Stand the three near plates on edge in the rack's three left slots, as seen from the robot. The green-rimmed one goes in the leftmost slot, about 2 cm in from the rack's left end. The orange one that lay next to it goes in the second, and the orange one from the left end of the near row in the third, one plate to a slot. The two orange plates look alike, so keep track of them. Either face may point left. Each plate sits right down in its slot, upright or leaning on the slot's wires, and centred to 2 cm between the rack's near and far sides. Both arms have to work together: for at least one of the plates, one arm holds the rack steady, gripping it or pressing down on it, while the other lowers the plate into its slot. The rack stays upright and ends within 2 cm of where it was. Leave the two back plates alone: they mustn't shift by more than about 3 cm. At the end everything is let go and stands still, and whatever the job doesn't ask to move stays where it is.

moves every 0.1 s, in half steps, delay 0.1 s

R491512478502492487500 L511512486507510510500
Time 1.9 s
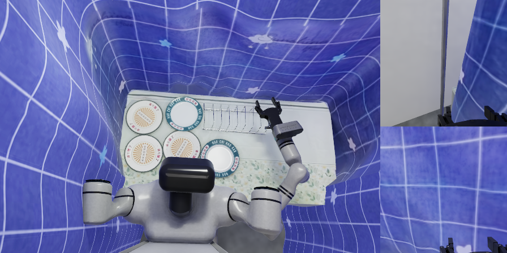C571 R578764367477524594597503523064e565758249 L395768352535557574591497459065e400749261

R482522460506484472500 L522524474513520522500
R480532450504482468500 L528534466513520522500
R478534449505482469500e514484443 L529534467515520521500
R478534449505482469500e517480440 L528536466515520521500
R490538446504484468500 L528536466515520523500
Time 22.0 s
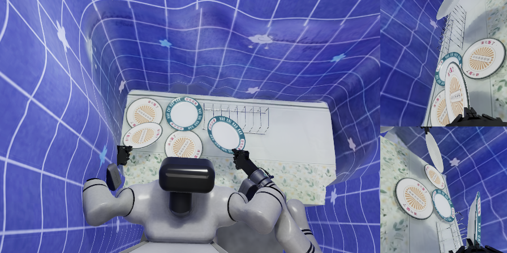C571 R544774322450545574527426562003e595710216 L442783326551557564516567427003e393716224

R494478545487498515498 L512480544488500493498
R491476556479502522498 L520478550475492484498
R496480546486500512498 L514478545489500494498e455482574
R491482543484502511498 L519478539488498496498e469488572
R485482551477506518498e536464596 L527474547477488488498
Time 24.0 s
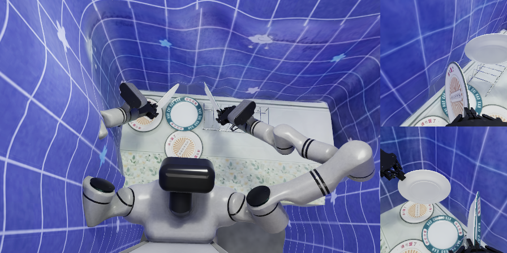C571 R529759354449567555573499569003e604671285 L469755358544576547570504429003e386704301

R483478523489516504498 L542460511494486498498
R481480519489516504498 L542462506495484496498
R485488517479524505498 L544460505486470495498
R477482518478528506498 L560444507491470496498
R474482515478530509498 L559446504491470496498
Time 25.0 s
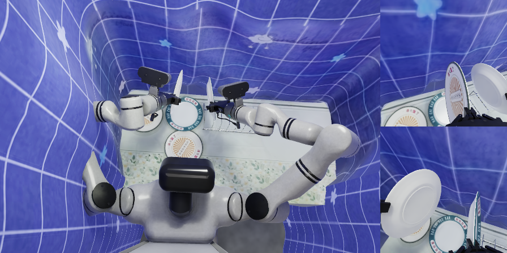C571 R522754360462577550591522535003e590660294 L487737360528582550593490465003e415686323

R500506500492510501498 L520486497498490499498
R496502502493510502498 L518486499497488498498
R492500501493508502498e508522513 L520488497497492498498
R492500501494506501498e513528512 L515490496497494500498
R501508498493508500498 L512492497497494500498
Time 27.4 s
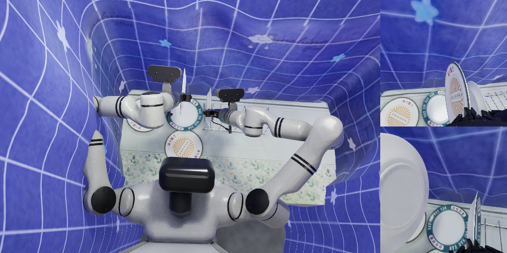C571 R521770358466582546594528520003e593678304 L494731359521584550597487481003e429681326

R505558494
R501538496
R501532498
R501526496
R501518496e506530499
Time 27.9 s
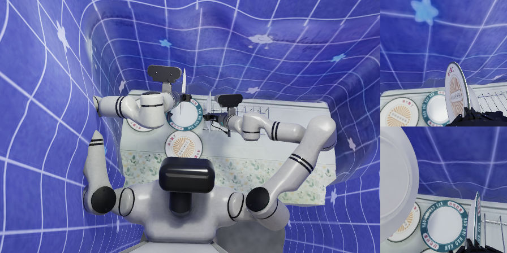C571 R521781358466582546594528520003e594688306 L494731359521584550597487481003e429681326

R501510498498500499516e506522499
R502508497498500499516
R500502497498500499513
hold
hold
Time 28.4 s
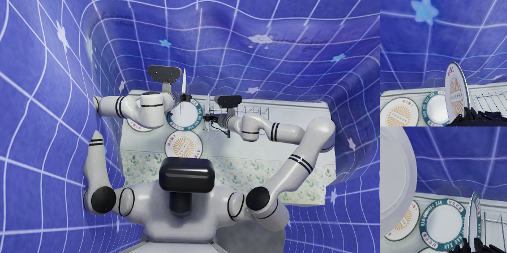C571 R521783358466582545594527520016e594691306 L494731359521584550597487481003e429681326

hold
hold
R501484498
R500466500
R498434503
R496414505
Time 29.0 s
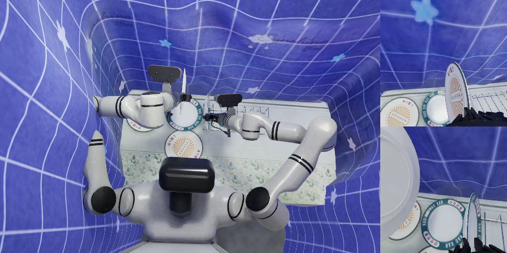C571 R521779357466583544594527520016e594688306 L494731359521584550597487481003e429681326

R498440506
R502478504
hold
hold
hold
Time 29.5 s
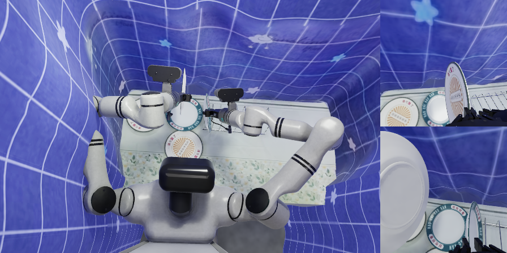C571 R521770358466583545594527520016e594680303 L494731359521584550597487481003e429681326

R529508494500506497500
R557518490500510493500
R570524489500510490500
R569522491502510491505
R570522489500512493505
R567524490499510492500
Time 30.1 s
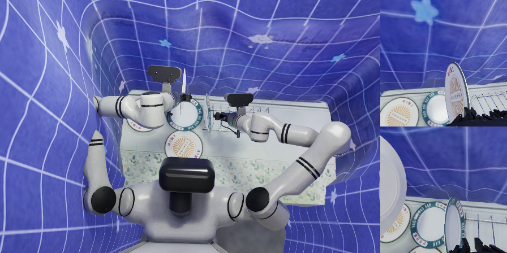C571 R536775355476585548597521512019e599680299 L494731359521584550597487481003e429681326

R567522490499510492500
R568522488500512490500
R567522487500512490500
R567524487500510490505 L527496497
R569524487499510492505e524516471 L555492496
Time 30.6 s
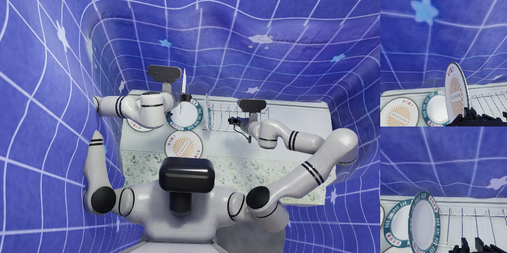C571 R552780352487586549599513503020e603681293 L496731359520584550598487482003e432680325

R568522485499512492500e523516469 L566490494
R569522484499512492500 L568492493
R569522484500512490500 L569494491
R566520484502512491500 L567496490
R565520483502510491505 L566498491
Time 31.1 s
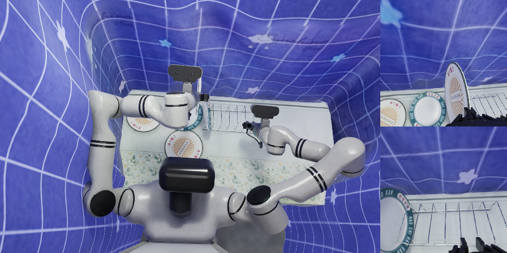C571 R569785349499587550600506493022e608684287 L512729357521584550597487482003e447678324

R570520479500510490505 L567500490
R566520481499512492500 L566502489
R542530501499508494500 L568504488
R515538516 L568504488
R499538519 L562504486e559508474
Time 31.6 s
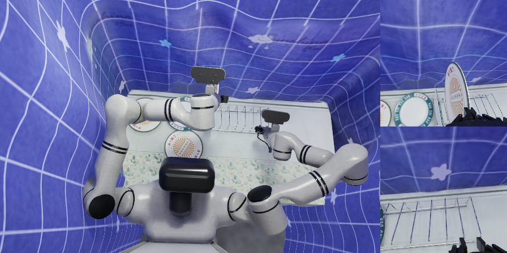C571 R581791347508587549599499486025e610686284 L527730356521584550598487482003e460677320

R497524510e504532501 L537504490e536510485
R496514505e504524495 L529506491
R499512502 L529506494
R500510503 L532504494502504501498
R499508504 L524504495
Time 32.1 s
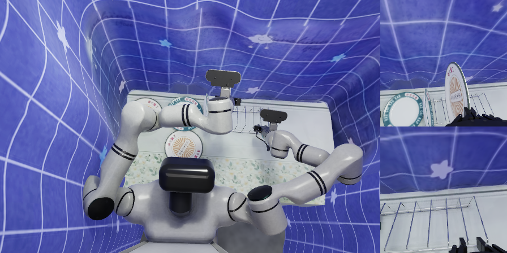C571 R581796350507587549599500486025e610692285 L538731354521584550597487481003e471678315

R499508502 L518502496
R498506503 L515502496
R499504502 L514502498
R499504502 L512502497
R496504502 L512502497
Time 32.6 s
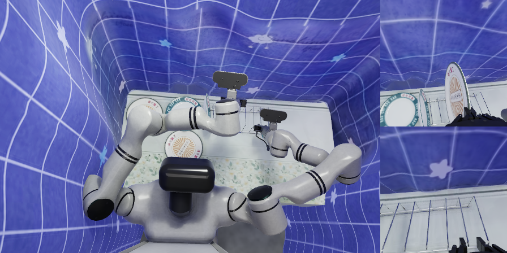C571 R581797350507587549599499486025e610693285 L541731354521584550597487480003e474678313

R496506502 L512502497
R499504502 L508500499
R500502500500498500474
R500500500500498500474
R500500500500500500484
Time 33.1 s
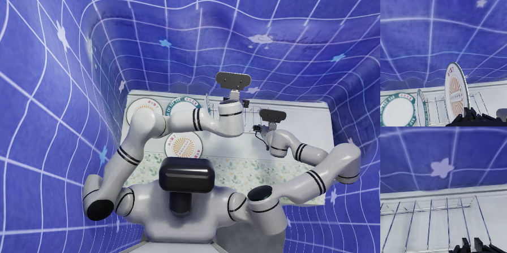C571 R581798350507587549599500487009e610694286 L543731353521584550597488480003e476678311

hold
hold
hold
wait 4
L500530500
L499560502
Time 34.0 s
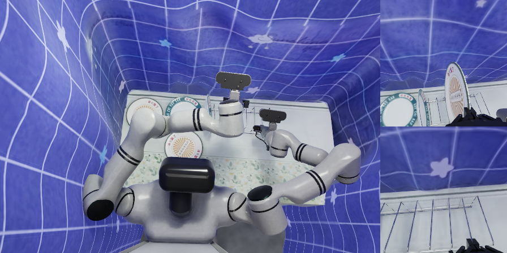C571 R581798350507587549599499487003e610694286 L544733353521583551597487480003e476679312

L497562500
L498560503
L499566502
L496560499
L498560499
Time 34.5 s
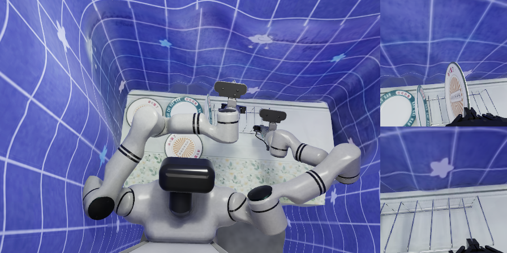C571 R581798350507587549599499487003e610694286 L543747353521584550597488480003e475687315

L500566503
L498560499
L498560499
L499568502
L497560498
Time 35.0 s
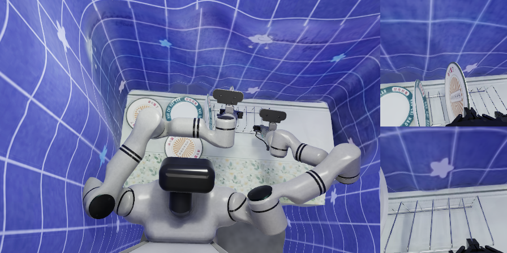C571 R581798350507587549599500487003e610694286 L543762354521584551597488480003e474695316

L498558499
L500566500
L497560498
L497542498
L499534502
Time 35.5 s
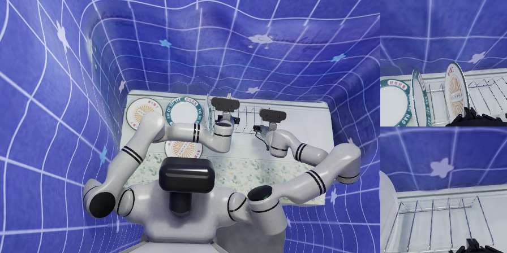C571 R581798350507587549599500486003e610694286 L543776354521584550597488480003e474704316

L497528500
L498518499
L498508499498498499516e500490503
L498504499498498499516e500486503
L499498502500500500513
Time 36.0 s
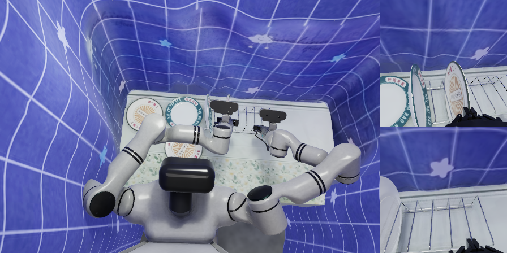C571 R581798350507587549599500486003e610694286 L543781354521584550597487480010e474705316

hold
hold
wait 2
L500482500
L500464500
L503434502
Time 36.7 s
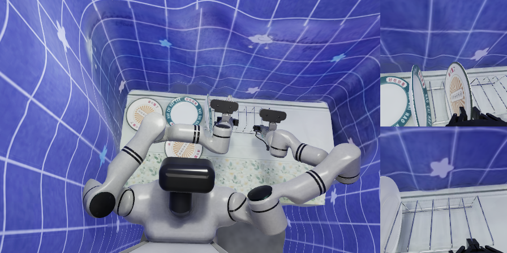C571 R581798350507587549599500486003e610694286 L543779354521584550597488480018e474703316

L503416502
L503442502
L502480501
hold
hold
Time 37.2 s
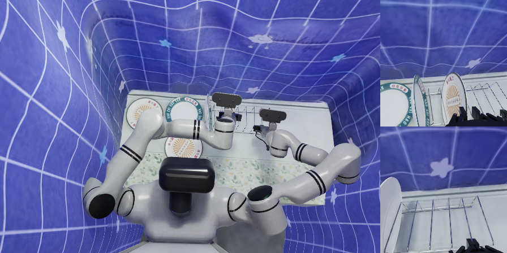C571 R581798350507587549599500486003e610694286 L544767354521584550597487480018e473697317

hold
L496502499505514504500
L494504498511530508500
L490504503514534508500
L489502504515534506500
L486502502515534506500
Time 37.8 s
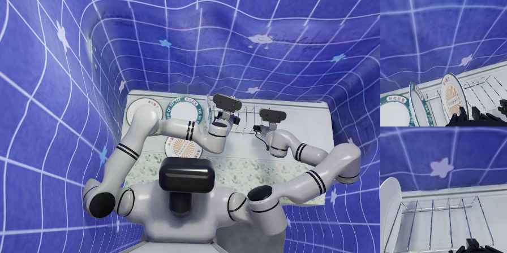C571 R581798350507587549599500486003e610694286 L543768353527581552591495460018e469697320

L486502502515534506500
L483504503515534506508
L480504503516534505508
L477506501516534505510
L474506498516534505506
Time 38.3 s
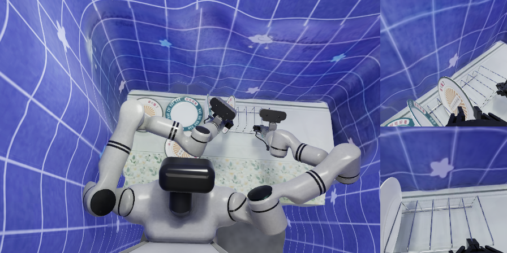C571 R581798350507587549599500486003e610694286 L539769352540576552573508432025e457698325

L471508496516534505508e435516514
L468508496516534505505e432518512
L464512495516532505508
L460514493519530504506
L456516490519532504508
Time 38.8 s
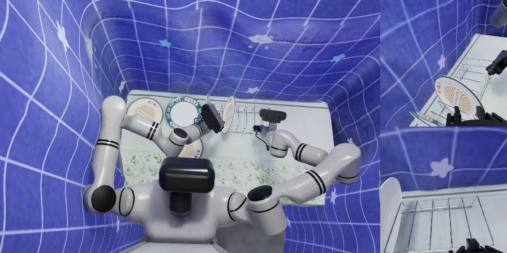C571 R581798350507587549599500486003e610694286 L531772349553569548545525414038e440701328

L452518487521532505506
L448520489521530505508
L449524482522530507506
L443526480524528508508e410554474
L442528477524528508505e402564460
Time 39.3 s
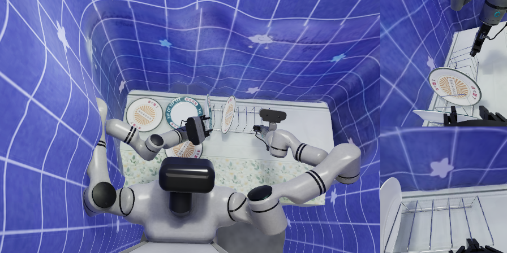C571 R581798350507587549599500486003e610694286 L519777344563563545516546413049e421707323

L438536476520522507508
L436538475523522509506
L459526482512512504500e421592412
L461532479509508502500e438580399
L456534472518516506500
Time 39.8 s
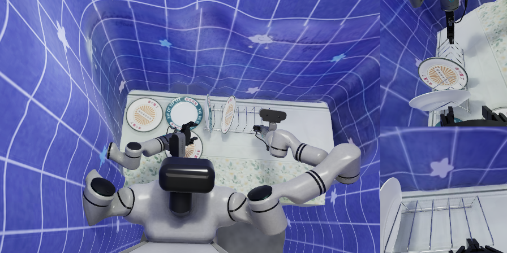C571 R581798350507587549599500486003e610694286 L508783340567560544497561421057e401725308

L457536478511508506500
L458532479514508505500
L455536474521514508500
L456538472512508507500
L457536474512508507500
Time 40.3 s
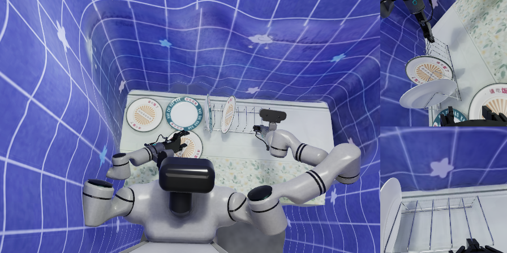C571 R581798350507587549599500486003e610694286 L497792333569557545482573434057e390735283

L453538473520512510500
L452542474516508509500
L455538470517508507500
L455536470520508510500
L455538470514506511500
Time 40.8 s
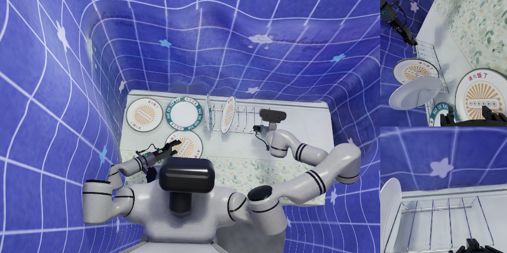C571 R581798350507587549599500486003e610694286 L487801327569555547469581451057e387736265

L474520481509504504500
L479516485509504504500
L480516483509504504500
L479518485508502506500
L482514487506502505500
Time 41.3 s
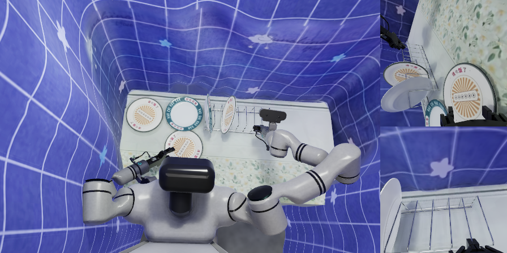C571 R581798350507587549599500486003e610694286 L480807321568554550461584462057e387735254

L487510491505502504500
L490508493
L490508493503502502500
L489508492505502504500
L492508491
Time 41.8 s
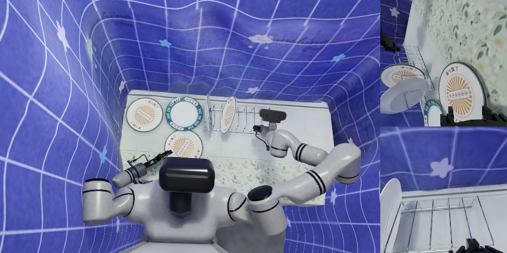C571 R581798350507587549599500486003e610694286 L478809320568554551459584466057e387734251

L492508491503500502500
L494504495
Le496498505
Le497498508
hold
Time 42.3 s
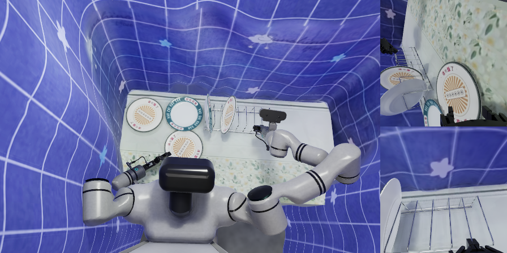C571 R581798350507587549599500486003e610694286 L476810318567553552457585468057e388734250

hold
hold
hold
hold
hold
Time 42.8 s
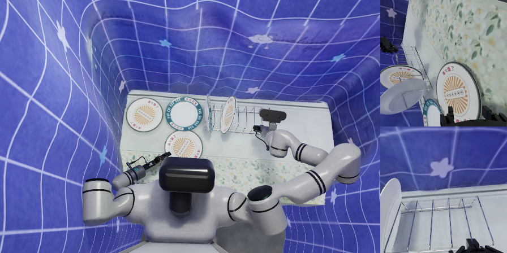C571 R581798350507587549599500486003e610694286 L476810318567553551458585468057e387734250

hold
L503504500
L504510501
L508510503
L508508506
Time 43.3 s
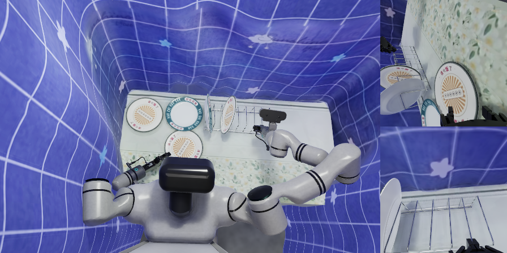C571 R581798350507587549599500486003e610694286 L476811318567554551457584467057e388735250

L506508505
L508508503
L508508503
L506508502
L504510501
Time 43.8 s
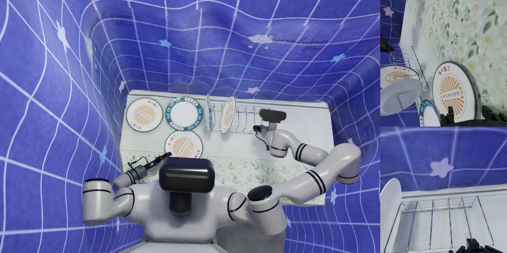C571 R581798350507587549599500486003e610694286 L477814319567554551457584467057e389737252

L504508501e501504513
L501512498e499504514
L500500500500500500500
L500500500500500500500
hold
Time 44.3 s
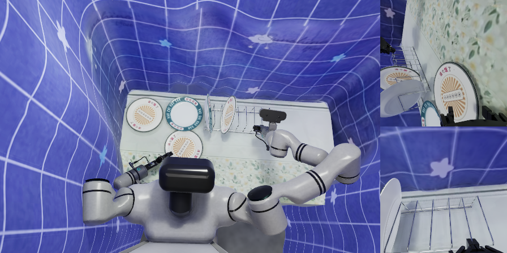C571 R581798350507587549599500486003e610694286 L478814320568552552458585469057e389737253

hold
L508502506
L513502509
L514502511
L512502507
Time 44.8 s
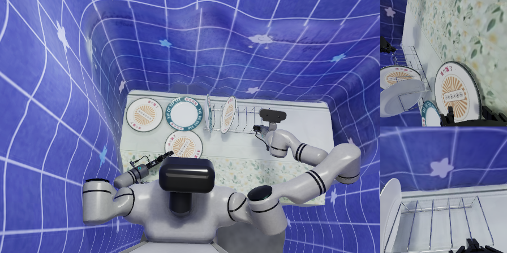C571 R581798350507587549599500486003e610694286 L479814321568552552458585469057e390738254

L511502506
L510502507
L510502507
L511502508
L508502506
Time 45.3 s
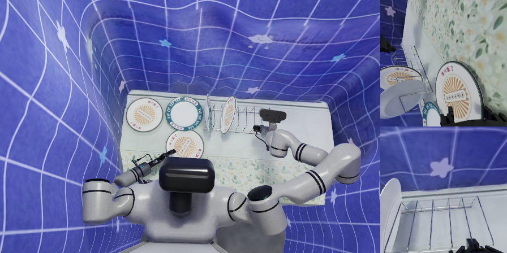C571 R581798350507587549599500486003e610694286 L482814323568552552458585469057e391740254

L504502501500500500460
L502502501500500500460
L503498502500500500460
L504496501500500500473
L504496501501500498486
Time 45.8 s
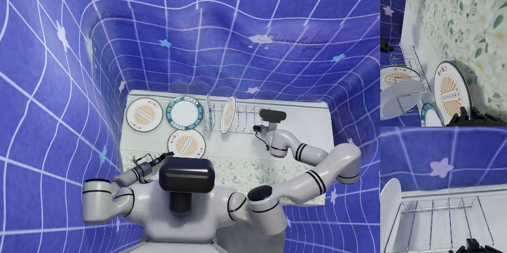C571 R581798350507587549599500486003e610694286 L482815323567553552457585469004e392741254

hold
hold
hold
hold
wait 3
L486488485
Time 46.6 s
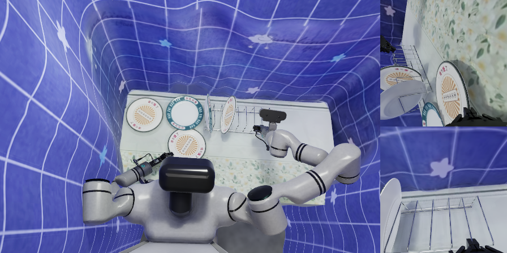C571 R581798350507587549599500486003e610694286 L482815323568552552458585469004e391739253

L473476470
L470450470
L477428481
L490408497489490492498
L494404501476482485498
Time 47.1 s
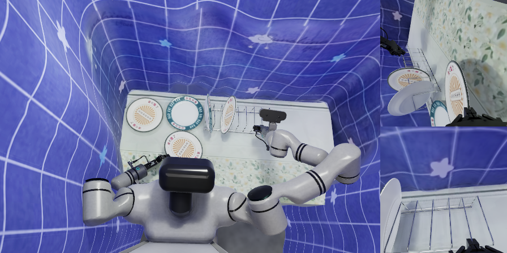C571 R581798350507587549599500486003e610694286 L479802318568552552460586468003e387733248

L499440502486488489498
L494488498496496499498
L492510497
hold
hold
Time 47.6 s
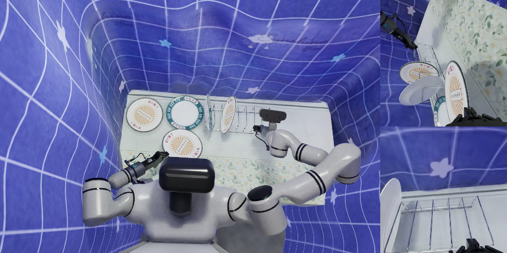C571 R581798350507587549599500486003e610694286 L478793318567553552466584458003e384727246

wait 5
L481484519492496494498
L461472536484490488498
L450468545484488491498
L458464556479486492498
L467452575474482488498
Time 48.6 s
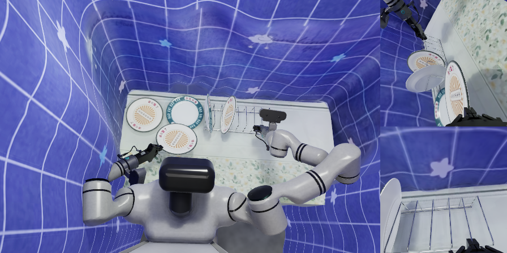C571 R581798350507587549599500486003e610694286 L470786327567554552479580443003e379721255

L485444584475482487498
L498446583474480488498
L519442579475480487498
L530440574475480487498
L543440566475480487498
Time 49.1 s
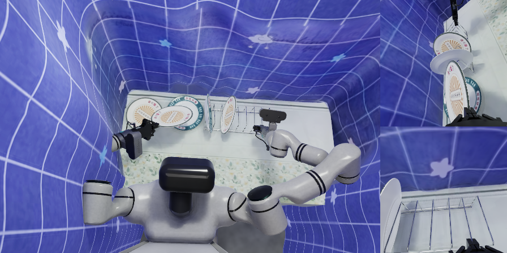C571 R581798350507587549599500486003e610694286 L470773347564558551500566425003e378718271

L548438563477478488498e539532598
L558438553478478489498e549526606
L563438546478478489498
L567438537480478490498
L568438533480476490498
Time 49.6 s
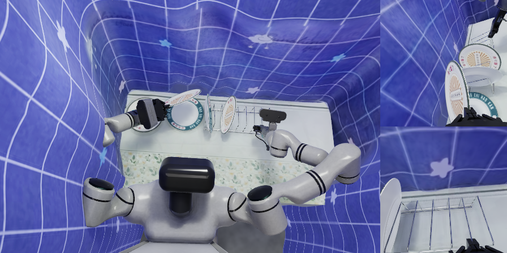C571 R581798350507587549599500486003e610694286 L484757361558563551529543414003e391721298

L571440522480478490498
L570440517479476492498
L572444506480474493498
L573444502482474494498
L571450495482474494498
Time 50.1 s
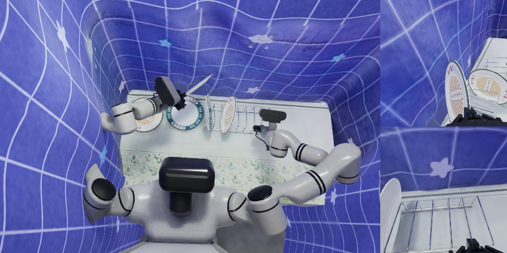C571 R581798350507587549599500486003e610694286 L500743365551569552553522418003e412712320

L566454491481474496498
L565460486481472496498
L563462485481470496498e613458519
L560468482482472497498e607462507
L557474480484472495498
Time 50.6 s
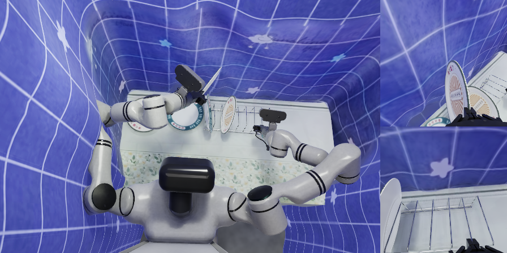C571 R581798350507587549599500486003e610694286 L515734362540576551575505434003e438699327

L551478481484470495498
L547480483482470497498
L528488489490482500498
L526492489491482498498
L525496493488474496498
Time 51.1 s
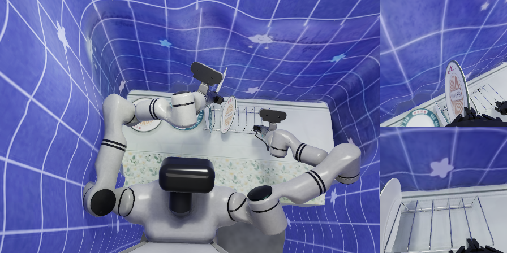C571 R581798350507587549599500486003e610694286 L525731359531582549588494453003e456691325

L524494491490482497498
L519496491490484497498
L516498495490482497498
L518498493491484498498
L514496495494488498498
